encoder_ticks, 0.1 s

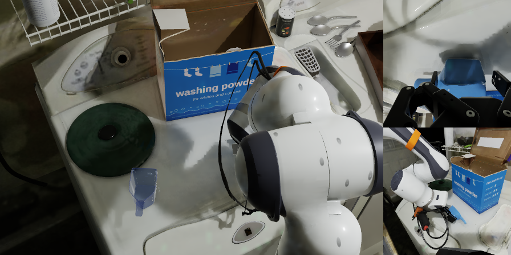R joints 0 2 -18 -145 132 178 -132, 433 -197 33, 53 -14 -84, 27 96 1, 87. Camera -171 280 1193, 52 -24 -82, -43 -90 0
2050,2067,1845,395,3546,4070,544,87

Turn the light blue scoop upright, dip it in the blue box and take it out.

2047,2086,1845,408,3550,4067,541,87
